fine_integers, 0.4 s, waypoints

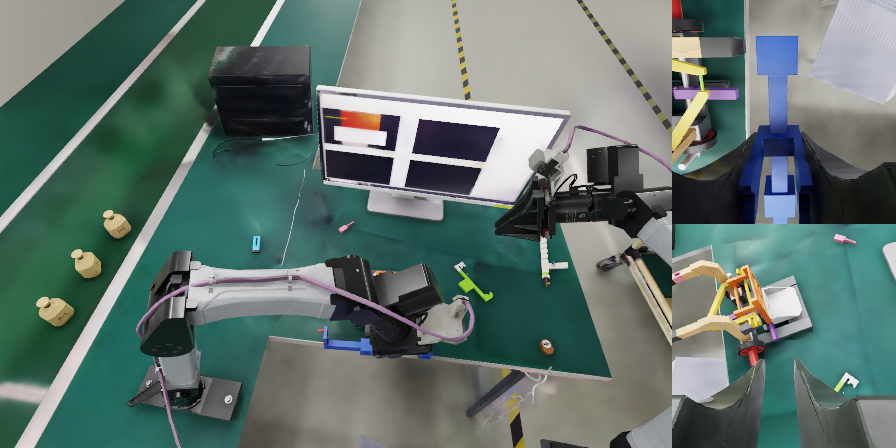R 355 -162 280, 8 92 -38, 96 -17 -23, 21. L 120 13 168, 4 -48 -87, -99 -11 1, 30. Camera -141 80 869, 60 11 -79, 18 -98 0
35538,-16241,27975,-16906,-12068,-9010,2142,12021,1255,16814,20481,-18331,5227,2998

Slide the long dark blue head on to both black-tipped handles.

35534,-16241,27984,-16904,-12051,-9001,2058,12457,865,16481,20366,-18315,5259,0
